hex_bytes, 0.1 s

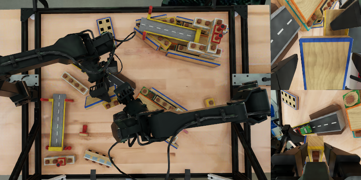R -44 699 -10, -46 78 42, 38 60 -70, 31. L -102 701 4, 37 60 -71, 12 -79 -61, 77. Camera 851, 0 100 2, 100 0 0

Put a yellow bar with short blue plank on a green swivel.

800800800800800800FFF80C801786802809807069
